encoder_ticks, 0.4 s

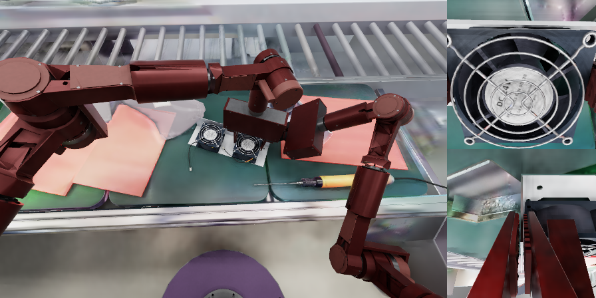R joints 151 -93 -78 -94 34 113 117, 586 -157 52, 21 61 -76, -94 33 0, 2. L joints -32 108 14 -57 -100 79 -55, 576 -84 43, 1 0 -100, -32 -95 0, 80. Base. Head 0 62. Camera 259 1 584, 48 0 -88, 0 -100 0
3766,987,1156,975,2430,3338,3384,2,1687,3275,2204,1394,907,2950,1417,80,0,0,2048,2048,2752

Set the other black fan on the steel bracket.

3766,987,1156,975,2430,3338,3384,0,1689,3275,2207,1395,907,2947,1418,68,0,0,2048,2048,2750
